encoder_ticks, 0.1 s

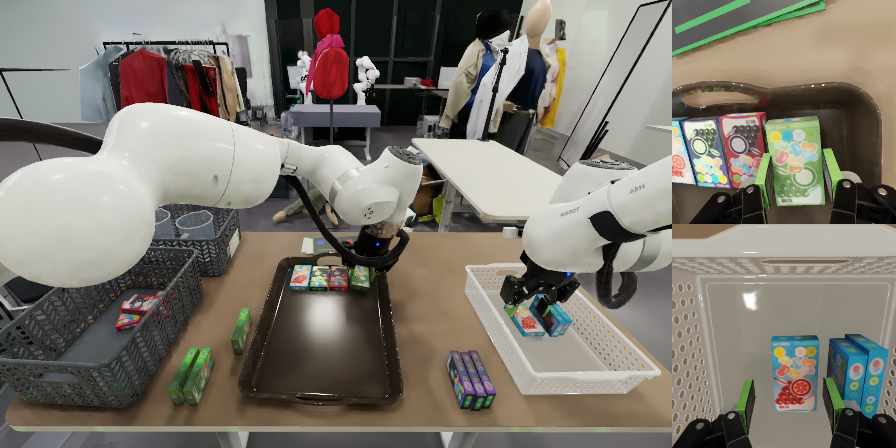R joints 1 -8 -1 -149 1 147 -1, 452 -413 39, 8 1 -100, 4 -100 0, 64. L joints -26 46 -24 -72 36 112 -55, 579 -62 33, 18 17 -97, -4 -98 -18, 45. Camera -17 0 532, 86 0 -51, 1 -100 0
2062,1956,2032,350,2056,3722,2031,64,1747,2569,1770,1226,2456,3319,1423,45

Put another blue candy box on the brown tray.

2063,1979,2031,341,2059,3757,2027,64,1747,2575,1773,1225,2458,3326,1422,44
